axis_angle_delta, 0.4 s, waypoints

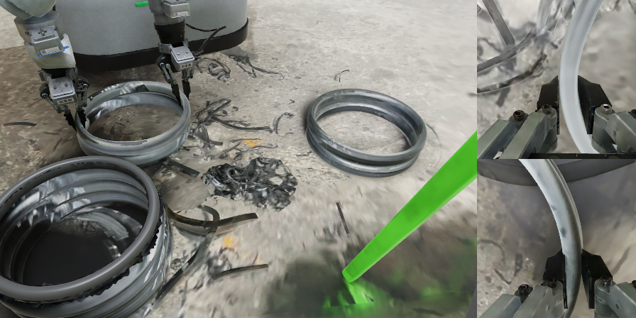R 253 -285 50, 5 1 -100, 6 -100 0, 13. L 240 -39 50, 20 1 -98, 5 -100 0, 17. Camera 946 -231 530, -65 32 -68, 43 90 2

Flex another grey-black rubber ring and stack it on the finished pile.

right position: 0.1 -0.2 1.2; gripper: 0.0
left position: 0.2 0.2 1.2; rotation: 0.42 -0.60 0.68 0.1; gripper: 0.0
